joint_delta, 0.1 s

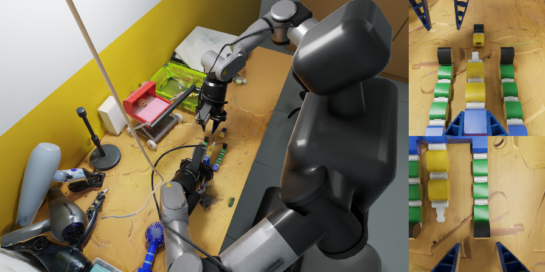R joints -95 -59 92 -98 75 -57 53, 379 -83 78, -3 27 -96, 100 7 -1, 32. L joints -44 62 -63 -97 -39 -36 4, 335 34 52, 5 -90 -44, -100 -6 1, 18. Camera 118 469 866, 27 -53 -81, -89 -45 0

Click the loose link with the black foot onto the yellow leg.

R578465452499462514422501 L500500500500500500500482
